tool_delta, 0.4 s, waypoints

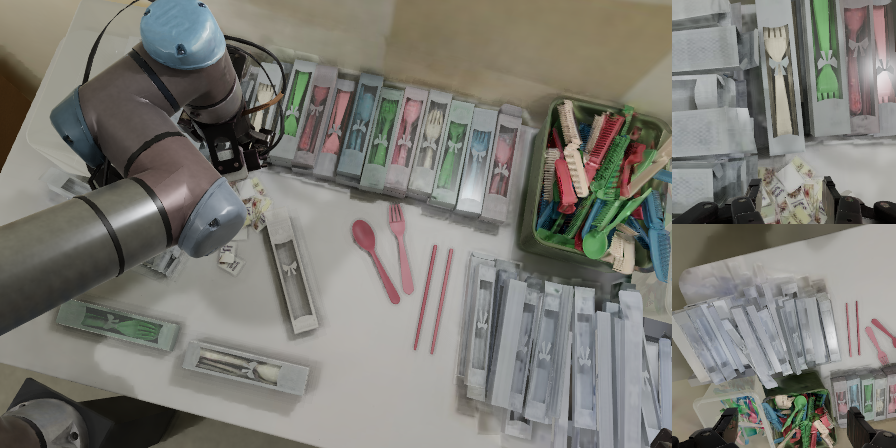R 310 456 -79, 18 90 41, -89 -3 46, 87. L -156 742 324, 0 100 0, 96 0 -28, 52. Camera 856, 0 96 27, 100 0 0

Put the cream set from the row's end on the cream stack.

R500500500 L516499580500500489500
